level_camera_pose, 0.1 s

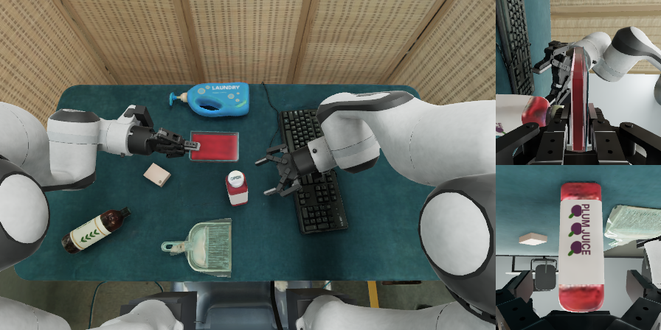R 43 730 249, -88 42 -23, 25 -1 -97, 85. L -144 633 300, 99 9 -11, 9 -100 2, 14. Camera 861, 0 93 37, 100 0 0
R511682312412542477525499403085 L464658325599509489509400502014

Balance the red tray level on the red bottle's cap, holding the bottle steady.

R512682312412542477525500403085 L463654317599504484504400501000
